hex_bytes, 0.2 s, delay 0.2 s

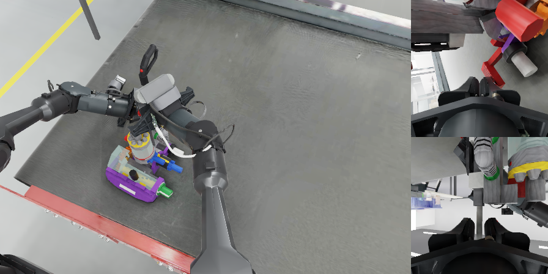R -136 545 411, -62 34 70, -75 -1 -66, 13. L -152 700 476, 87 48 10, -48 87 -5, 0. Camera 760, 0 87 49, 100 0 0

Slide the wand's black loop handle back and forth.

800800800800800800D867FF805802800800800FFF
